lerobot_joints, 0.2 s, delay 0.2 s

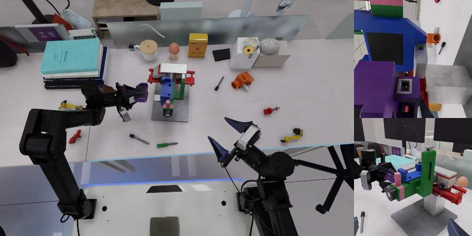R joints 5 22 16 8 -42 3, 220 -178 246, 71 71 1, 71 -71 -3, 86. L joints -5 121 58 60 75 90, 415 89 141, 14 -99 -1, -4 1 -100, 31. Camera 32 -29 793, 39 -3 -92, -4 -100 1
{"right_j1.pos": 5.0, "right_j2.pos": 21.8, "right_j3.pos": 16.0, "right_j4.pos": 8.1, "right_j5.pos": -42.2, "right_j6.pos": 3.1, "right_grip.pos": 98, "left_j1.pos": -4.7, "left_j2.pos": 120.7, "left_j3.pos": 58.5, "left_j4.pos": 60.2, "left_j5.pos": 75.3, "left_j6.pos": 90.2, "left_grip.pos": 36}

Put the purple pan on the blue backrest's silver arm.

{"right_j1.pos": 5.0, "right_j2.pos": 21.8, "right_j3.pos": 16.0, "right_j4.pos": 8.1, "right_j5.pos": -42.2, "right_j6.pos": 3.1, "right_grip.pos": 99, "left_j1.pos": -5.7, "left_j2.pos": 122.3, "left_j3.pos": 57.0, "left_j4.pos": 64.4, "left_j5.pos": 73.7, "left_j6.pos": 91.1, "left_grip.pos": 0}
